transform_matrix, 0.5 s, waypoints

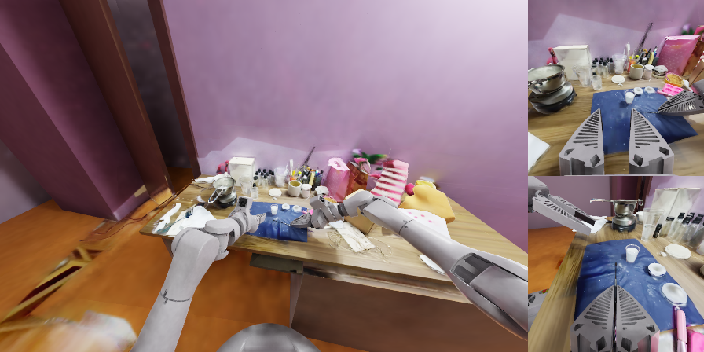R 590 -126 20, 28 72 -64, 93 -36 0, 2. L 573 59 103, 81 -26 -54, -30 -95 0, 67. Base. Camera 43 24 615, 87 0 -50, 0 -100 0
right matrix: 0.233 0.932 0.279 0.590 0.595 -0.363 0.717 -0.126 0.769 -0.001 -0.639 0.020; gripper: 0.002
left matrix: 0.512 -0.300 0.805 0.573 -0.157 -0.954 -0.256 0.059 0.845 0.005 -0.535 0.103; gripper: 0.067
base: 0.000 0.000 0.000

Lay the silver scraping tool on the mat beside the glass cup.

right matrix: 0.235 0.933 0.273 0.588 0.603 -0.360 0.712 -0.124 0.763 -0.002 -0.647 0.022; gripper: 0.000
left matrix: 0.515 -0.298 0.804 0.573 -0.155 -0.954 -0.255 0.059 0.843 0.006 -0.538 0.103; gripper: 0.068
base: 0.000 0.000 -0.001
